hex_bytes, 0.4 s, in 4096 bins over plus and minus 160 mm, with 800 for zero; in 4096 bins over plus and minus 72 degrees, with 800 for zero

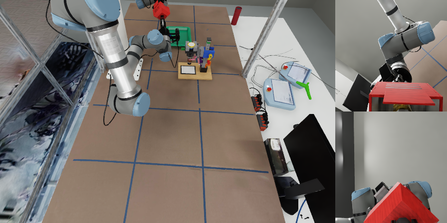R -27 587 1150, -8 -25 97, 7 97 25, 23. L -36 567 1219, 17 27 -95, -66 75 9, 29. Camera 1005, 1 82 57, 100 -1 0

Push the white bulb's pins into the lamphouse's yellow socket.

7F47F88138057FC800FF2803810808800800800851
